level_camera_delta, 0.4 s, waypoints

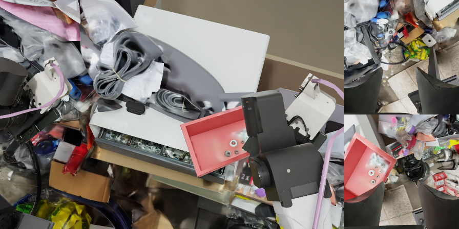R 196 762 283, 39 75 54, 79 2 -61, 55. L -289 813 379, 27 81 53, 58 30 -76, 55. Camera 2197, 0 91 42, 100 0 0

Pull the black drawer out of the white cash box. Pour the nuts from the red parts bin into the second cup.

R475509511518526493499 L523535477514524510499
